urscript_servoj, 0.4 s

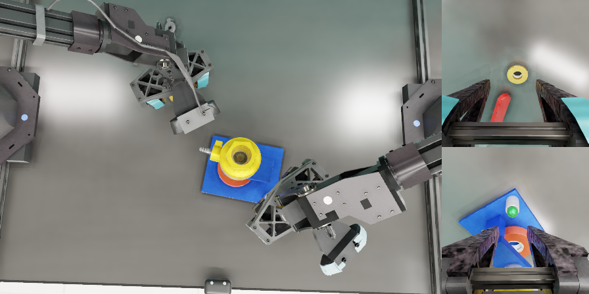R joints 26 13 15 -9 59 -106, -156 -104 88, 10 10 -99, -74 67 0, 34. L joints 9 17 20 0 52 70, 59 92 37, 0 -1 -100, -48 88 0, 54. Camera -194 5 811, 18 -1 -98, 3 -100 1
servoj([0.4611, 0.2305, 0.2693, -0.1574, 1.0287, -1.8565]) # right
rq_move(116) # right
servoj([0.1615, 0.3001, 0.3483, 0.0026, 0.9125, 1.2185]) # left
rq_move(33) # left

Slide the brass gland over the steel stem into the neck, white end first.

rq_move(118) # right
servoj([0.1554, 0.3307, 0.3741, 0.0122, 0.8651, 1.2001]) # left
rq_move(36) # left
